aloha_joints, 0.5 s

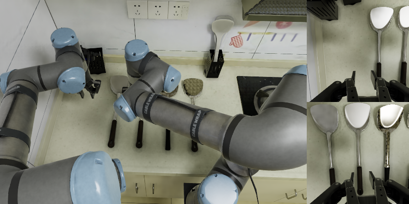R joints -37 -88 -119 -62 90 53, 369 17 143, 0 0 -100, -1 -100 0, 39. L joints -72 -73 -126 -71 90 18, 371 230 182, 0 0 -100, -1 -100 0, 38. Camera -157 -55 994, 53 2 -85, 4 -100 0
[-1.259, -1.268, -2.196, -1.247, 1.572, 0.312, 0.44, -0.648, -1.543, -2.082, -1.085, 1.570, 0.926, 0.45]

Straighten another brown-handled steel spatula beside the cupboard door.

[-1.259, -1.268, -2.196, -1.247, 1.572, 0.312, 0.44, -0.648, -1.548, -2.086, -1.076, 1.570, 0.926, 0.45]
